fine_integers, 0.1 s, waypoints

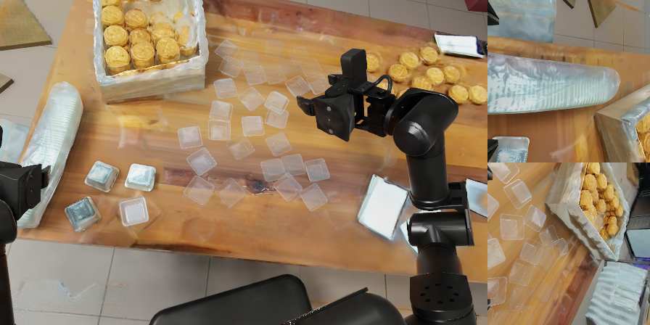R 569 -330 223, 78 22 -59, 27 -96 0, 105. L 639 362 122, 56 -32 -76, -50 -86 -1, 105. Camera 204 145 990, 28 -28 -92, -39 -91 16
56894,-33003,22288,-26722,-3740,-13597,10460,63873,36232,12187,26985,-7320,9986,10460

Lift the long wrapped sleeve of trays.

56900,-32437,22110,-26538,-4439,-13230,10460,65466,35042,7867,26945,-7119,10074,10460
